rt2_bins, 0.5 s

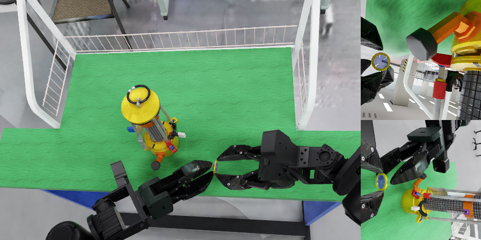R 369 -140 96, 8 85 -52, 99 -11 -3, 33. L 364 -122 91, 55 -81 -19, 29 -3 96, 40. Camera 160 -200 874, 38 19 -91, 10 -98 -16

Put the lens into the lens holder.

0 142 142 132 135 138 132 255 114 149 135 156 103 118 143
